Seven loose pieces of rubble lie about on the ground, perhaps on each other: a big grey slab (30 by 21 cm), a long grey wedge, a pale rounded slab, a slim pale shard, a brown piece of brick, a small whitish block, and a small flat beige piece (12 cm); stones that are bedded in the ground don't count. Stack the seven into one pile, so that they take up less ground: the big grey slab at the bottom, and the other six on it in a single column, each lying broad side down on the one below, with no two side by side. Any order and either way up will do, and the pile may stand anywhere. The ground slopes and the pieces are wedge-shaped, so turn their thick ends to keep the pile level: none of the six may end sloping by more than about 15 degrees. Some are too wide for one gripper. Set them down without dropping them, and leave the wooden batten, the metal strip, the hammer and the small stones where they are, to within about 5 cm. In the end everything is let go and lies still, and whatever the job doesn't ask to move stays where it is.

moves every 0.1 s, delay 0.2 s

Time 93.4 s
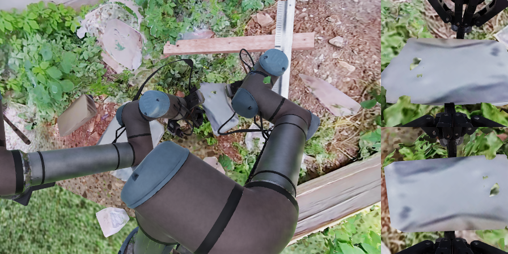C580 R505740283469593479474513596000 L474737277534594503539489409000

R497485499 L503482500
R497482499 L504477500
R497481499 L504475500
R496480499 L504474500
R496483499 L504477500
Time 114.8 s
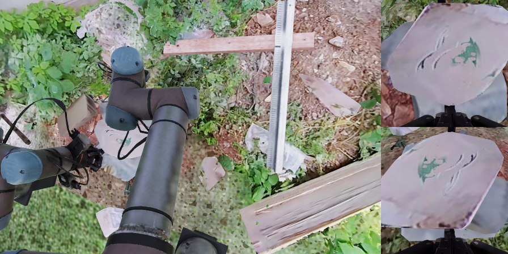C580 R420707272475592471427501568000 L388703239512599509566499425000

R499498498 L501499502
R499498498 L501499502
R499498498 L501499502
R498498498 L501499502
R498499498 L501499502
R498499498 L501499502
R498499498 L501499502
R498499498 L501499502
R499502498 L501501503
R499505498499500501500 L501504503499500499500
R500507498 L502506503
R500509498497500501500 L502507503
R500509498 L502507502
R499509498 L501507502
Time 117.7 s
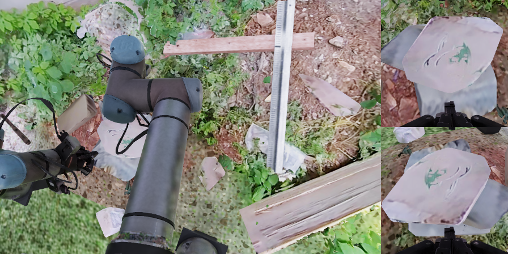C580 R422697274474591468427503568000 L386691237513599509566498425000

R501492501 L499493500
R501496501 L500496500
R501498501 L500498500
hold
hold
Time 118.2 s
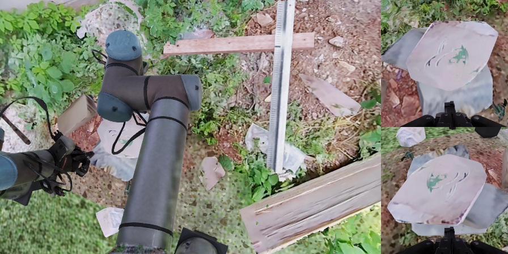C580 R422694274474591469427502568000 L385688237513599509566498425000

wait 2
L495499507499501501500
L491499513498502502500
L479503529496504505500
L469507542494507508500
R495495501500501498500 L452515556490510509500
R490490501500502497500 L438521565487513510500
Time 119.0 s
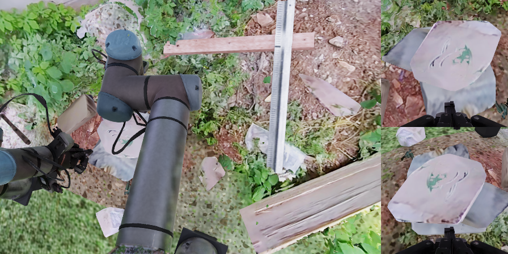C580 R423694275474591469427502568000 L383688242511599507565498424000

R472484505500504494500 L424527567483514508500
R456479508500507491500 L413532566480515505500
R432481512500510487500 L404536558477515500500
R414485516499512483500 L399539551476515495500
R400496518498514481500 L395542539476514487500
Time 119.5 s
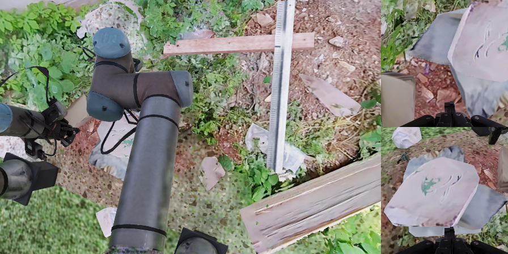C580 R416689277478593471430506571000 L362695261502600490554491416000

R391504519497515480500 L393544529476513481500
R389518519497516479500 L393547517480511472500
R389529518496516479500 L394550507483509465500
R404541515496515480500 L404550498490506462500
R419550511496514482500 L414549491496504460500
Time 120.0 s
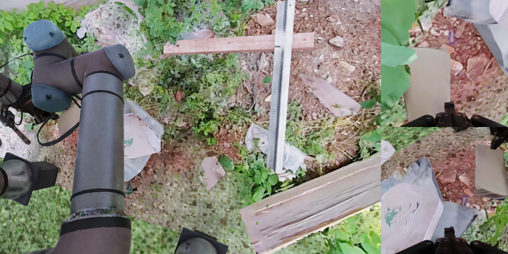C580 R385690283493595470444521580000 L331709272515593465538462415000

R443549507497511485500 L435542489500501466500
R463546503497508489500 L452535489503500473500
R478533501498505493500 L470524491503499482500
R489522500498503495500 L483515494502499489500
R494513499499502497500 L491509496501499494500
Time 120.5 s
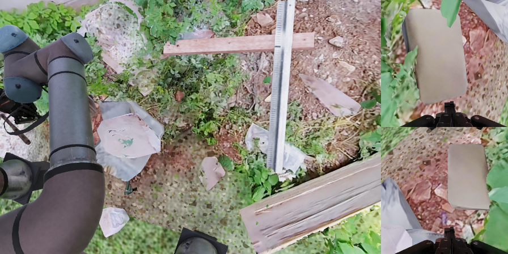C580 R366703286504595468458531585000 L309722270544581461519449416000

R497507499 L496504497501500497500
R498504499 L498502498
R499503499 L499501498
R499502499 L499501498
R500502499
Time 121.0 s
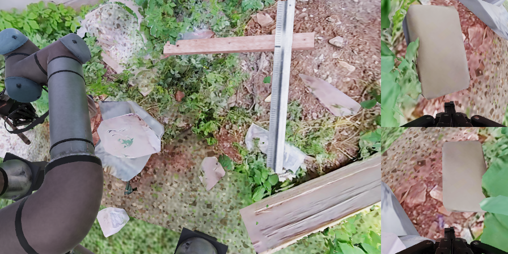C580 R365706286506594467460532586000 L307723270548579463517450415000

R500502499
R500501498
R500501498
R499501498
R499501498
R499501498
R499501499
R498510499 L500508501
R497518499 L499515502
R495536500 L499533503
R493552499 L500548504
R494556497 L504551503
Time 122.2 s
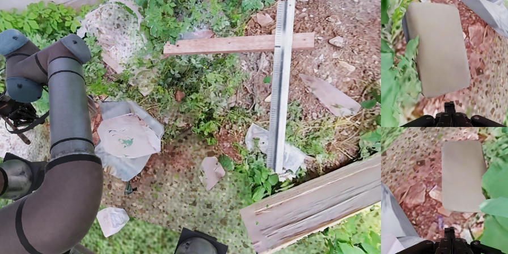C580 R364708286506594467460532586000 L307726269548579462517449415000

R494555495 L507550502
R493544495 L511537501
R492532494 L513525501
R493521495 L511514502
R494513496 L508507502
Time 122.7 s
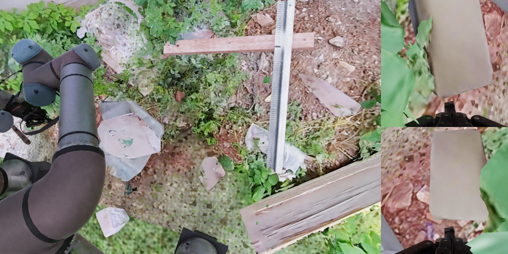C580 R362723286506594467460532586000 L308740270548579462517450415000

R496508497 L505503502
R497505498 L504501501
R498503498 L503500501
R498502499 L503499501
R498502499 L502499501
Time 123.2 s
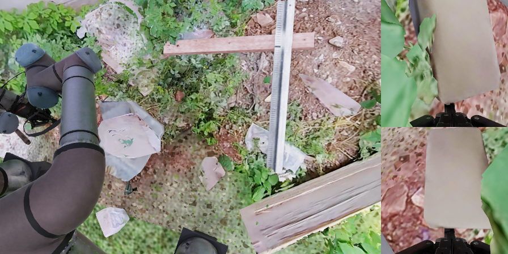C580 R361726285506594467460533586000 L310741270548579462517450415000

R498502499 L502499501
R498502499 L501499501
R498502499 L501499501
R498502499 L501499501
R498502499 L501499501
R498502499 L501499501
R498502499 L501499501
R498501499 L501499501
R498501498 L501499501
R498501498 L501499501
R498501498 L501499501
R498501498 L501499501
R498501498 L501499501
R498501498 L501499501
R498500498 L502497501
R498498498 L502495501
R498494498 L502491502
R497490498 L502488502
R497485498 L502483502
R496481499 L502480502
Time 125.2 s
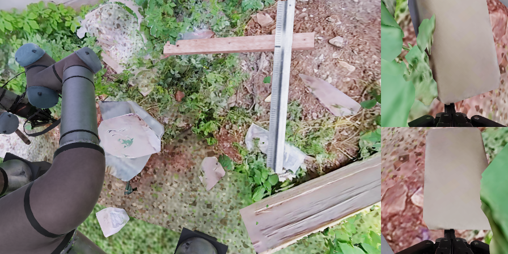C580 R361726285507594467460533586000 L310741270548579462517449416000

R495479499 L502478502
R495479499 L502478502
R495481499 L502480502
R495483499 L503483502
R495488498 L503488502
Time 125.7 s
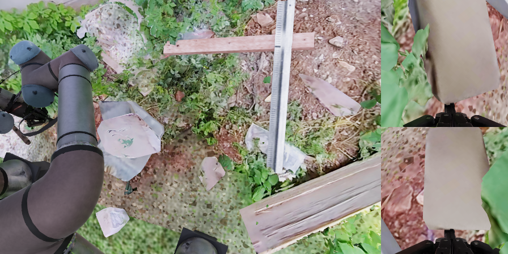C580 R361720285507594467461533586000 L310735270548579462517449416000

R495491498 L503492502
R495494498 L502494502
R494496498 L502496502
R494497498 L502497502
R494498498 L502497502
